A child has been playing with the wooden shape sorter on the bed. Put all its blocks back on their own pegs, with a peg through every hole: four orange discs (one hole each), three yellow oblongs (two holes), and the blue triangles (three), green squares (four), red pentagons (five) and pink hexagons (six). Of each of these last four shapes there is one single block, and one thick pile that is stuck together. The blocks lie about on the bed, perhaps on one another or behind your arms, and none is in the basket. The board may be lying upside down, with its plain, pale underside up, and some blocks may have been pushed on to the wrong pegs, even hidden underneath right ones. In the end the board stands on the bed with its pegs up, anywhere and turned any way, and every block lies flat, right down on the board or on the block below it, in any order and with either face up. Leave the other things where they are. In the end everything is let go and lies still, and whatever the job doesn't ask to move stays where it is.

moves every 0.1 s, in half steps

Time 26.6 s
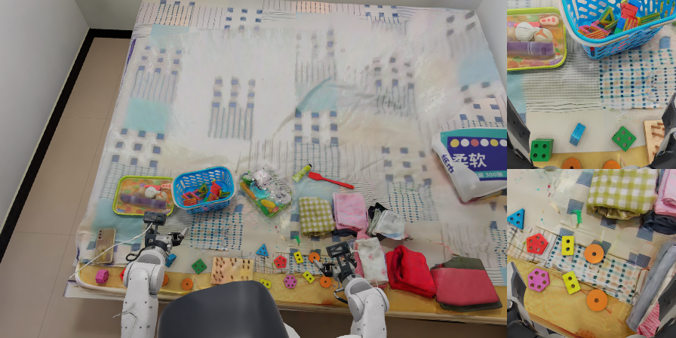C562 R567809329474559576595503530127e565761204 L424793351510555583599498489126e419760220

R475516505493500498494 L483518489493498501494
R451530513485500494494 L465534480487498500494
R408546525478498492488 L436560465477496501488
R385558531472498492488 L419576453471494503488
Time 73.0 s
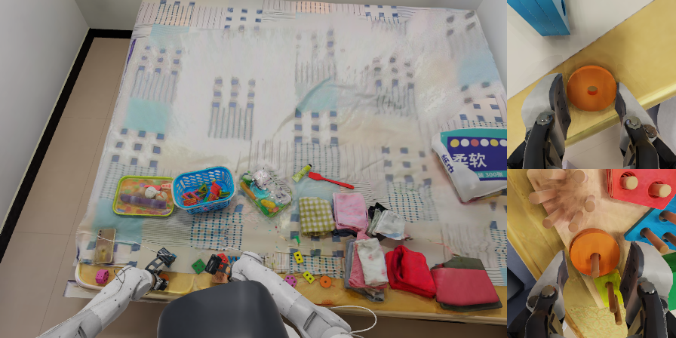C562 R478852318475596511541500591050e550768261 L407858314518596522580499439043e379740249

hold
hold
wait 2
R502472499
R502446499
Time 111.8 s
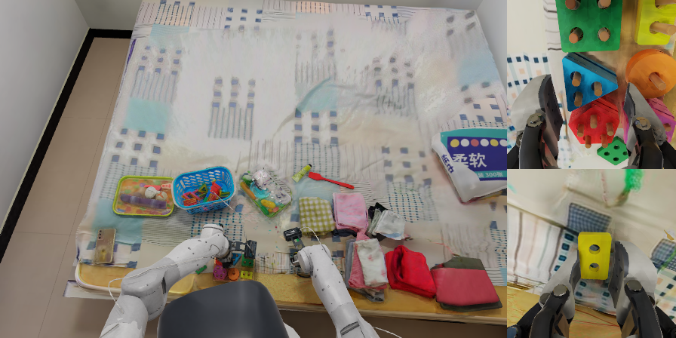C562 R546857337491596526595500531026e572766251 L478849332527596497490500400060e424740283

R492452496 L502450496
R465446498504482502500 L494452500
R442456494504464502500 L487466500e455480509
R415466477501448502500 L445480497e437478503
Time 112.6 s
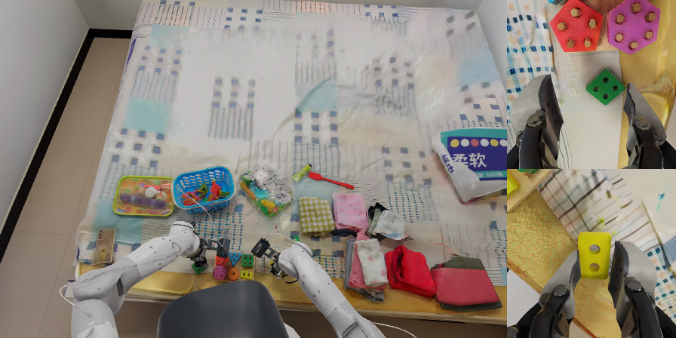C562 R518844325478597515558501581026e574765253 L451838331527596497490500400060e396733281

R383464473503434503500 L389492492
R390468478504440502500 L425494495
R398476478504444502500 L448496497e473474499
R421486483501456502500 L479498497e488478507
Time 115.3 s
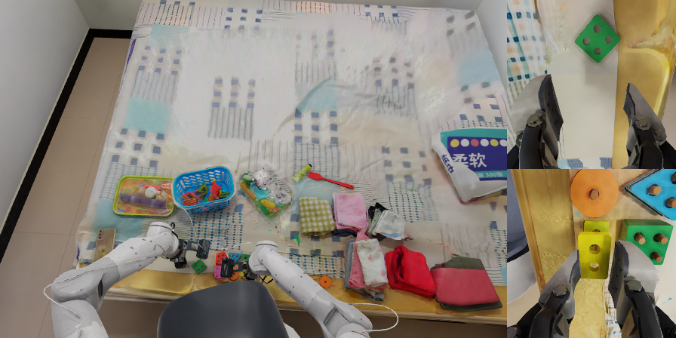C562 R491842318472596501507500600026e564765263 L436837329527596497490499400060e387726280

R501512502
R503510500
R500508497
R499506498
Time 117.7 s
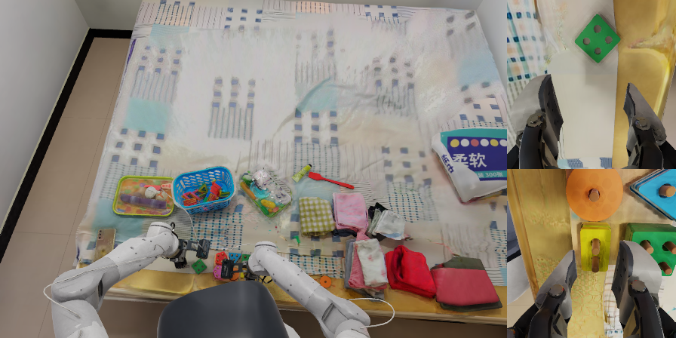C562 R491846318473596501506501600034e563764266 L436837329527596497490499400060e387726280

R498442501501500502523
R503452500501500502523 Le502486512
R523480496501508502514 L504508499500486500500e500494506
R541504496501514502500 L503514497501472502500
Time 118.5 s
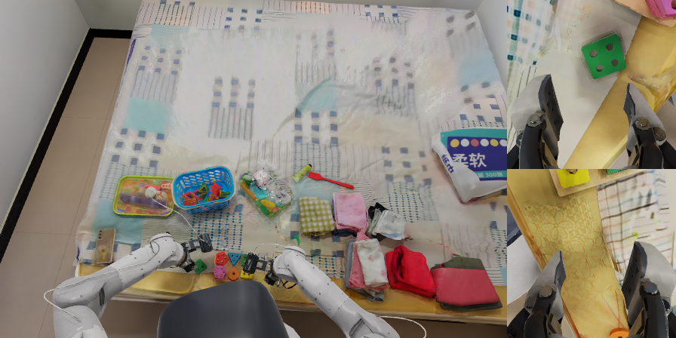C562 R516841317474596510535500594055e582760254 L439844330525596512541501409060e387731275

R638516483500544500500 L520530486499446498500
R638514483500544500500 L518528487499454498500
R639516482499544498500 L511528491498472501500
R639516482499544498500 L506530492498490501500
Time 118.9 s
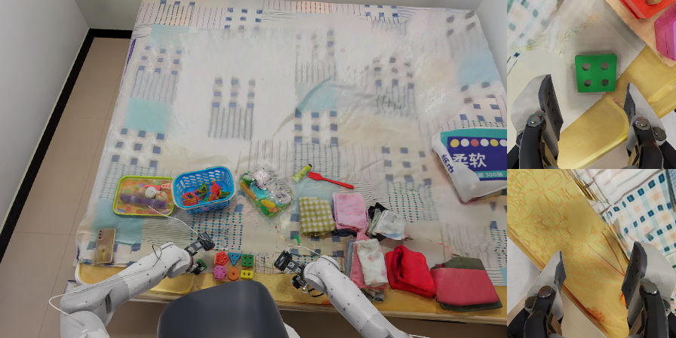C562 R544844315478596517564501577055e595753242 L442849328521596518564500423060e390737272

R635514483500542497500e539466447 L499518496e509516489
R631514484500540497500e530470451 L497508497e502510490
R605514485499534498500
R585514489497526497500
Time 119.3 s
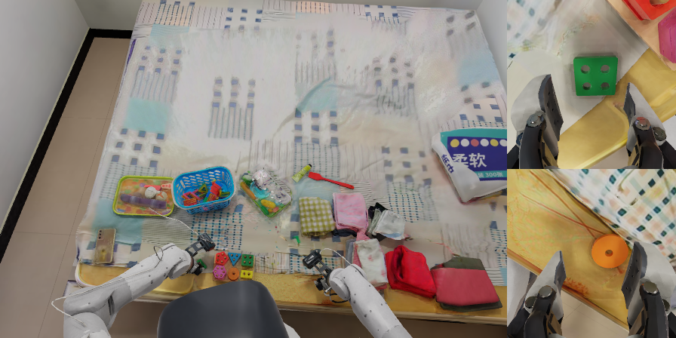C562 R565846313483596522580500560055e601748235 L442851328521596518564500424060e391738271

R546518493499514498500
R525524495502506499500
R507516496
R502508493
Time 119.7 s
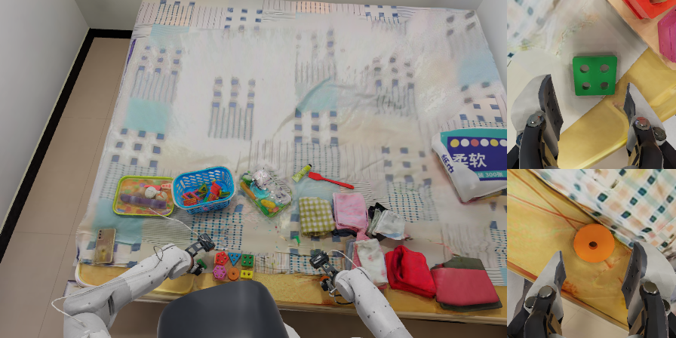C562 R571850312485596524584500554055e601747234 L442851328521596518564500424060e391739271

R499502496
R499502496
hold
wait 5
R500518500 L500518497
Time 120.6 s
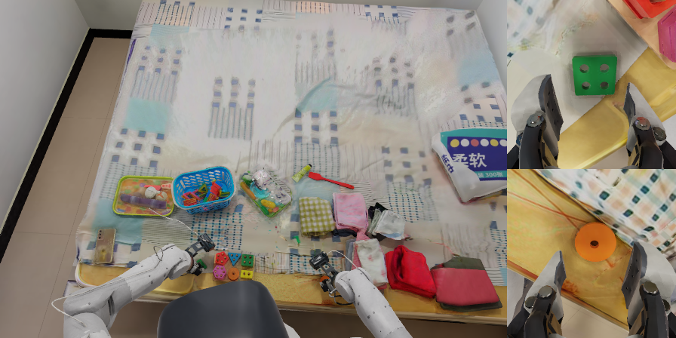C562 R571850312485596524584500554055e601747233 L442851328520596518564500424060e391739271

R501536502498498501500 L502534496500498500500
R501538502 L502538493
R502532506 L499534496
R500518503500500500494 L497520497498500501494
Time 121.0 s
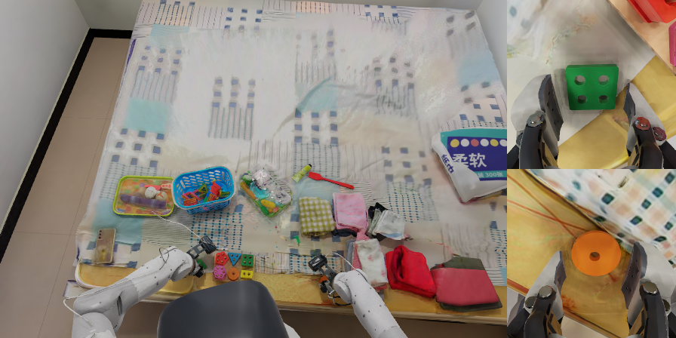C562 R571857312484596523584501555055e598751235 L443857327521596518565500424060e396742271

R501506502500500500494 L497508497498500501494
R501498504502500499488 L500500500500500500488
R503498503502502499488 L500500500500500500488
R500500503500502500488 L500500500500500500488
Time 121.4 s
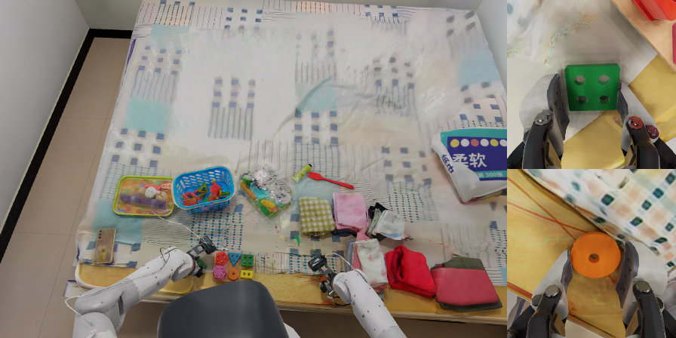C562 R571857312485596523584500555042e598751235 L443858327520596517565500424046e396742271

R500500500500500500488 L500500500500500500488
R501500502500500500494 L500500500500500500494
R501500502500500500494 L500500500500500500494
R501500502500500500494 L503472500500500500494
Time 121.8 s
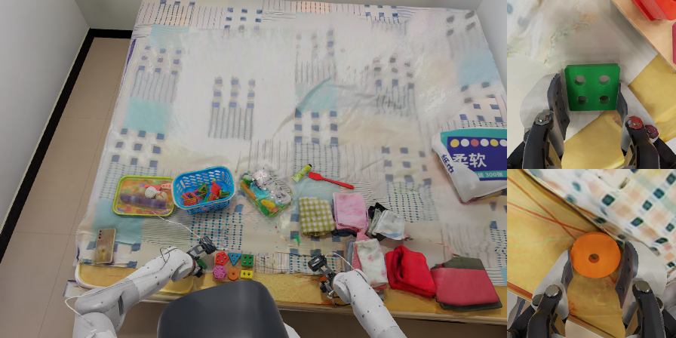C562 R571857312485596523584500555042e598751235 L443858327520596517565500424046e396742271

R501500502500500500504 L506446500500500500504
L527424511502512499500
L550414513503524497500
L556428513503526497500
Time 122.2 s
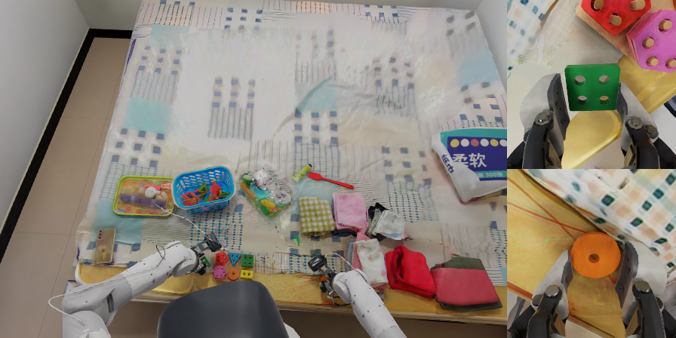C562 R571857312485596523584500555042e598751235 L449844327522596515557499418046e391737273

L546450508502522499500
L562476508500528500500e528504518
L584490510502538499500e553514526
L612496513502548499500
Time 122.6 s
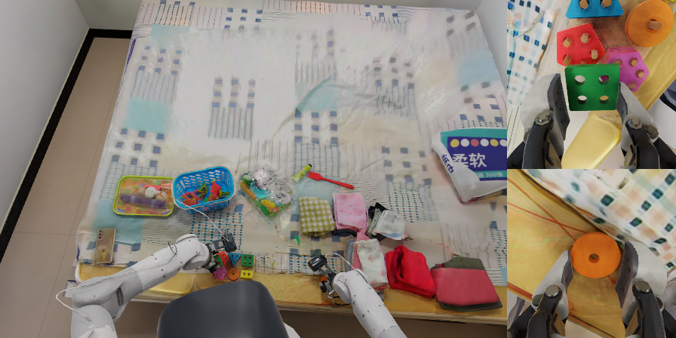C562 R571857312485596523584500555042e598751235 L464840328525596508535499406046e399737278

L624498516502556499500
L622496518502552499500
L602498516503546500500
L574500513501534502500
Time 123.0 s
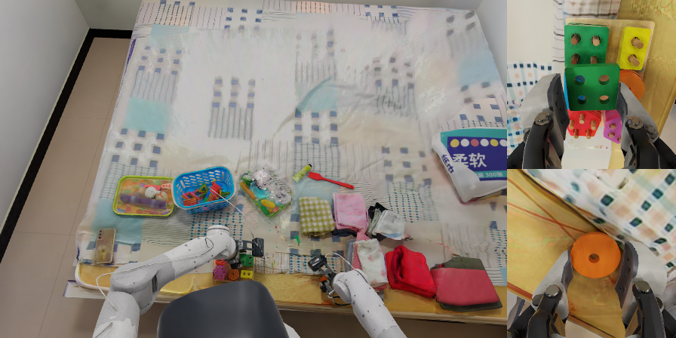C562 R571858312485596523584500555042e598751235 L486839329528596500501499400046e417737286

L552502512501524502500
L522514510501512502500
L505524506
L495518504
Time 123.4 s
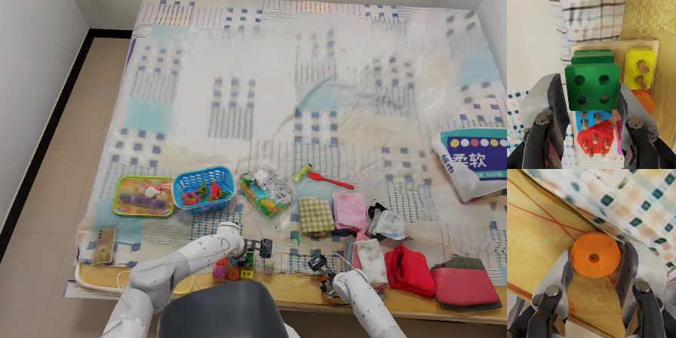C562 R571858312485596523584500555042e598751235 L493842331528596497491500400046e429736287

L496508498
hold
hold
L500506500
L500512503
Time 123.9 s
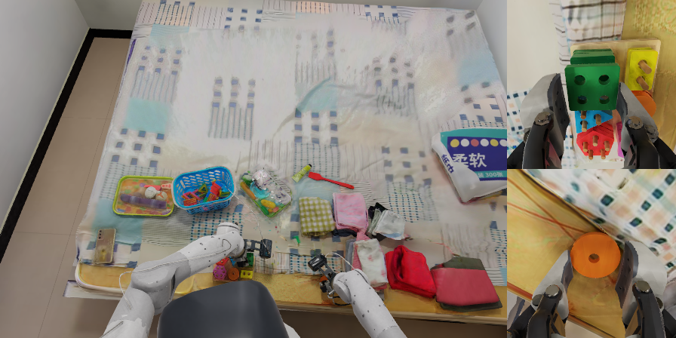C562 R571858312485596523584500555042e598751235 L492843331528596497491500400046e430737287

L500512500
L497510497
L496508498
L497506503
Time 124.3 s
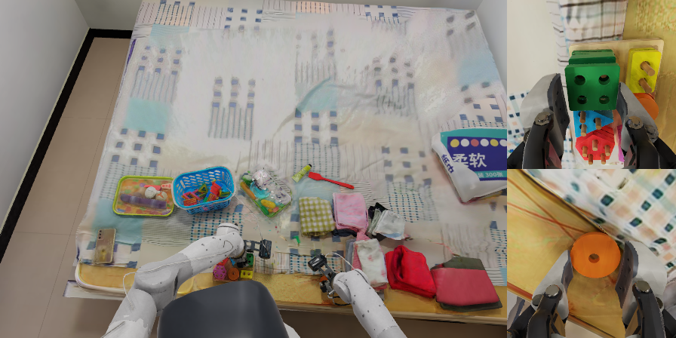C562 R571858312485596523584500555042e598751235 L492845331528596497491500400046e432737286

L502504499
L505504496
L503506497
L500508503
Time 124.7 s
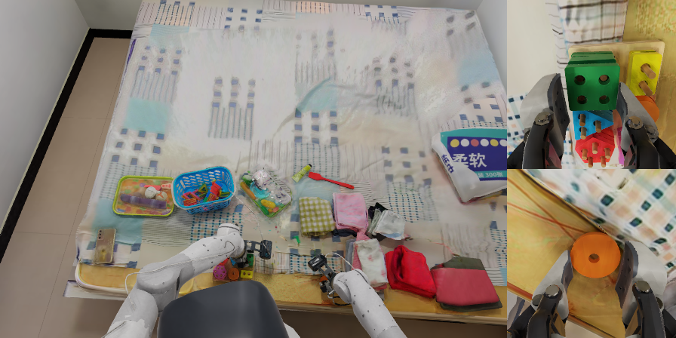C562 R571858312485596523584500555042e598751235 L493846331528596497491500400046e433737286

L500506503
hold
hold
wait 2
L502502499
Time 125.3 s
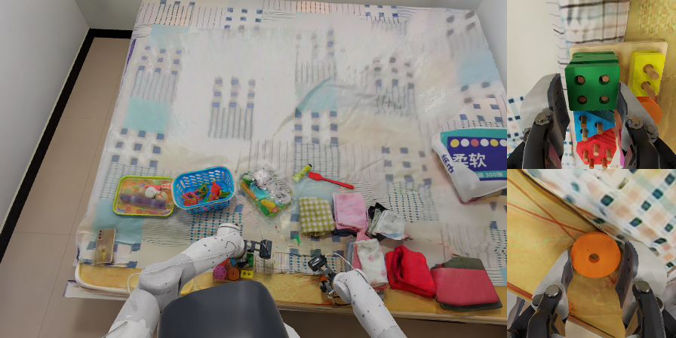C562 R571858312485596523584500555042e598751235 L492846331527596497491500400046e434737286

L500506500
L500504500500498500514
L499502498500498500511
L500500500500500500507
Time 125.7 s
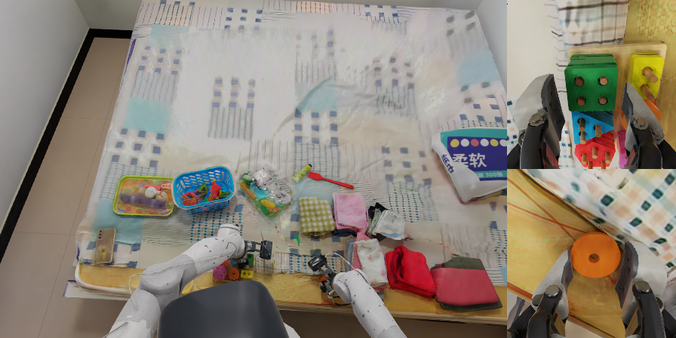C562 R571858312485596523584500555042e598751235 L493847331527596497491499400056e435738286

hold
hold
hold
R497478500 L498474501
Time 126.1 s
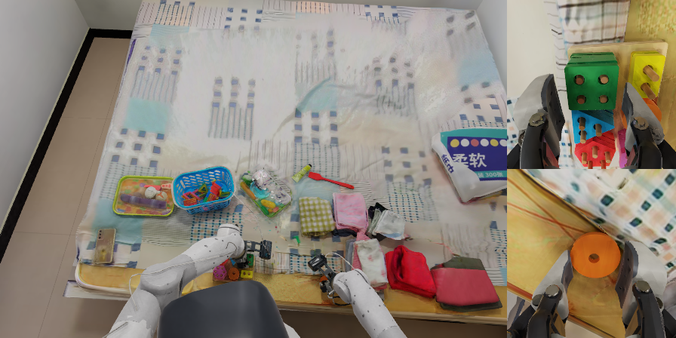C562 R571857312485596523584500555042e598751235 L492847331527596497491499400056e434737286

R493454501 L496450501
R470452504500494500500 L474448506
R446464504500488500500 L453460503
R407472508500482500500 L409474501
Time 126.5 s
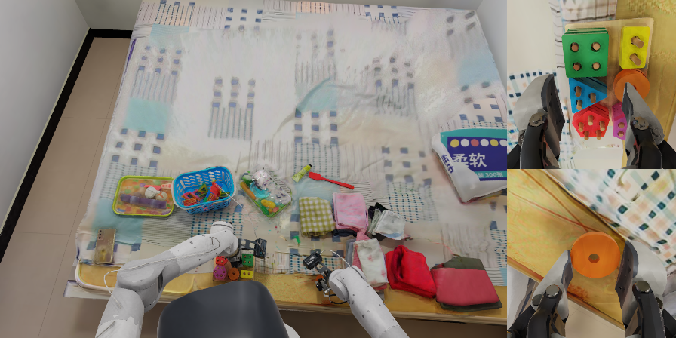C562 R564849312485596521581500559042e598750235 L485838330527596496490499400056e419735287

R380476512501478502500 L385478500
R361474515503476503500 L367482500
R363474514501476502500 L366482496
R360472513501476502500 L361482494
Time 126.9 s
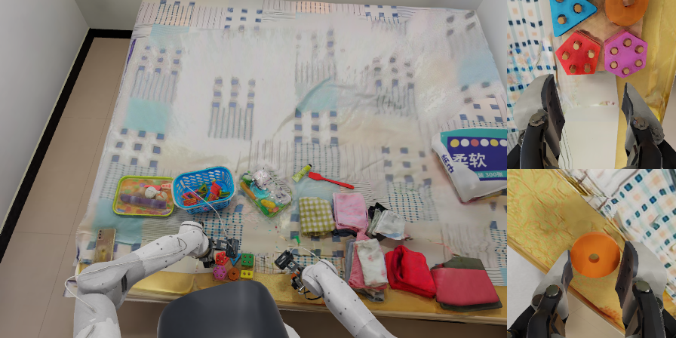C562 R538845314481597518570500571042e589758241 L459835329528596497491499400056e397729284

R361472515501476502500e428544532 L360482495
R361472515503476503500e422542534 L360482495
R363474514501476504500 L360482495
R368480511500476500500 L358482496
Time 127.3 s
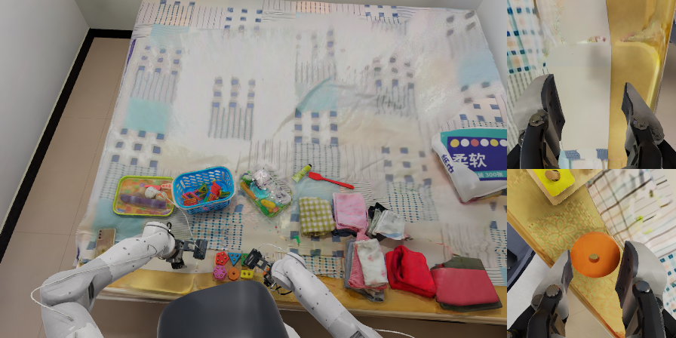C562 R510840317478596515557500582042e574765248 L431832328528596497490499401056e381722277

R371482514502476499500 L361482497
R377490512501478502500 L378484498
R384496511500480500500 L392486499
R413504508499482498500 L425490501
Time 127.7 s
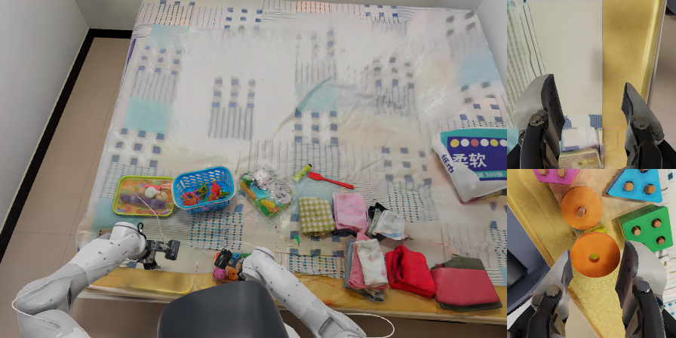C562 R485839319475596512544501590042e559768258 L408829327528596497490499400056e374716272

R436504507500486500500 L446492501
R468516506502494499500 L476494502e495480507
R486524502 L487496503e499482511
R499518498 L494498502
